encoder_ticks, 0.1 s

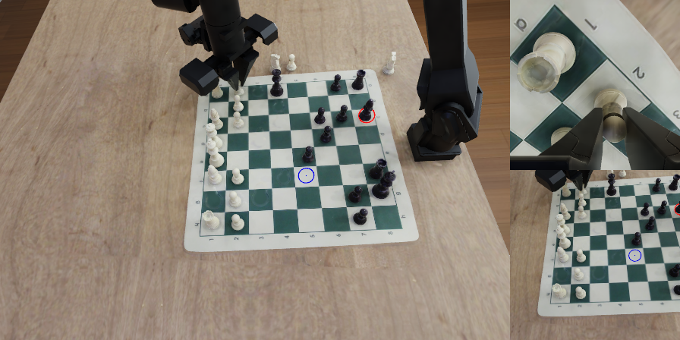R joints -24 116 81 -57 0 21, 330 -147 28, -3 2 -100, -71 -71 1, 8. Camera 271 289 475, 6 -48 -88, -100 2 -7
1773,3373,2967,1403,2045,2286,8

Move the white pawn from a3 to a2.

1773,3373,2967,1403,2045,2286,3
